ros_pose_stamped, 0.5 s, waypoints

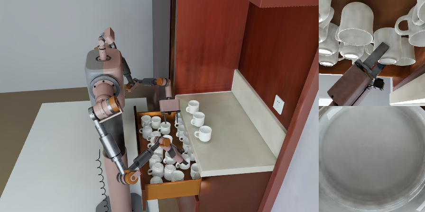R 461 -245 91, 63 14 -77, 21 -98 -1, 75. L 423 19 210, -1 -68 -73, 100 2 -3, 78. Camera 111 -1554 1440, 12 82 -56, 99 -14 0
right_pose: {position: {x: 0.4612, y: -0.2445, z: 0.0908}, orientation: {x: -0.935, y: -0.097, z: -0.339, w: 0.039}}
right_gripper: {position: 0.0751}
left_pose: {position: {x: 0.4233, y: 0.0190, z: 0.2095}, orientation: {x: 0.647, y: 0.669, z: -0.266, w: 0.253}}
left_gripper: {position: 0.0780}

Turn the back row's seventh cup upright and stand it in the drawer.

right_pose: {position: {x: 0.4456, y: -0.2353, z: 0.1802}, orientation: {x: -0.925, y: -0.150, z: -0.343, w: 0.061}}
right_gripper: {position: 0.0451}
left_pose: {position: {x: 0.4234, y: 0.0191, z: 0.2096}, orientation: {x: 0.647, y: 0.669, z: -0.266, w: 0.253}}
